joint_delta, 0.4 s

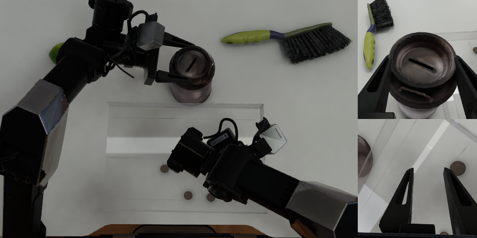R joints 58 112 -85 59 -32 115, 246 -109 88, 45 -25 -86, -79 -56 -26, 36. L joints -23 131 -107 16 -67 41, 406 -7 151, -10 -96 -26, -99 10 0, 67. Camera 103 1 876, 25 1 -97, 0 -100 -1

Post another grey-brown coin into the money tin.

R562527602464415449501 L500500500500500500493
